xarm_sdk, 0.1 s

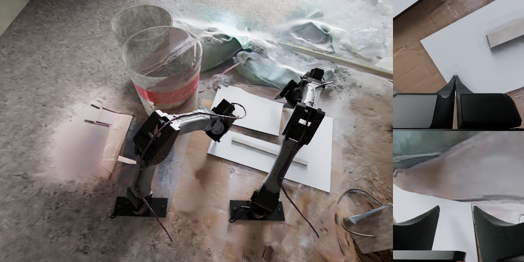R 541 -413 30, 56 22 -80, -39 -78 -49, 58. L 311 -77 26, 30 -29 -91, -69 -72 0, 0. Camera -187 -4 896, 53 2 -85, 3 -100 -1
right.set_servo_cartesian([541.2, -412.6, 30.5, -148.3, -20.5, -39.0])
right.set_gripper_position(566)
left.set_servo_cartesian([311.4, -76.7, 26.1, -179.8, -24.6, -44.0])
left.set_gripper_position(0)

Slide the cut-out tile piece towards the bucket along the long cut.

right.set_servo_cartesian([542.0, -380.7, 29.0, -145.4, -17.4, -37.6])
right.set_gripper_position(561)
left.set_servo_cartesian([305.9, -80.9, 14.1, -180.6, -23.8, -45.2])
